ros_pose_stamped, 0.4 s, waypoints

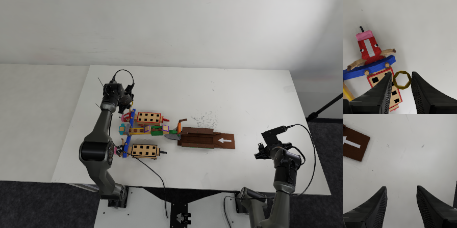R 204 -373 198, 49 -19 -85, 27 -89 36, 41. L 427 278 177, 33 -5 -94, 91 -26 34, 26. Camera -81 34 996, 48 3 -88, 4 -100 -1
right_pose: {position: {x: 0.2045, y: -0.3734, z: 0.1976}, orientation: {x: 0.946, y: 0.178, z: 0.230, w: 0.145}}
right_gripper: {position: 0.0415}
left_pose: {position: {x: 0.4272, y: 0.2784, z: 0.1772}, orientation: {x: 0.785, y: 0.595, z: 0.118, w: 0.124}}
left_gripper: {position: 0.0256}

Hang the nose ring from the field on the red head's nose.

right_pose: {position: {x: 0.2043, y: -0.3733, z: 0.1978}, orientation: {x: 0.945, y: 0.184, z: 0.229, w: 0.144}}
right_gripper: {position: 0.0416}
left_pose: {position: {x: 0.4091, y: 0.3360, z: 0.1728}, orientation: {x: 0.714, y: 0.680, z: 0.093, w: 0.138}}
left_gripper: {position: 0.0216}
